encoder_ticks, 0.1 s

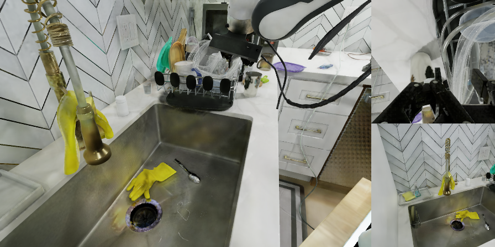R joints 26 -9 -20 -128 -40 132 97, 577 -19 400, 33 -38 -86, 89 44 15, 42. Camera 85 534 618, 70 -47 -54, -56 -83 0
2347,1940,1825,590,1592,3553,3146,42

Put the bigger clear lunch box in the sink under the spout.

2343,1937,1831,588,1592,3551,3147,42
